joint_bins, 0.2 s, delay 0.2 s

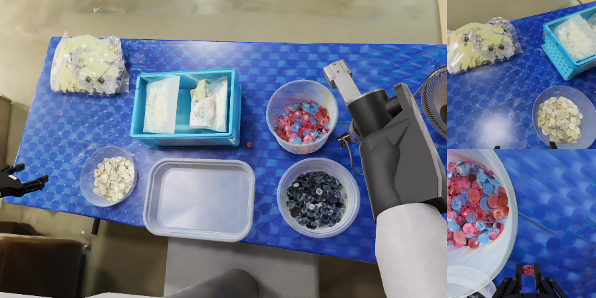R joints 8 26 -20 -69 2 61 20, 375 -310 71, 13 -3 -99, 33 -94 7, 16. L joints 31 17 -34 -94 14 19 -57, 265 430 177, 53 -21 -82, -38 -93 -1, 70. Camera 150 -197 869, 24 22 -94, 6 -97 -22

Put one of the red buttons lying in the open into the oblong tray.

111 137 121 95 161 133 94 0 128 128 128 128 128 128 128 255
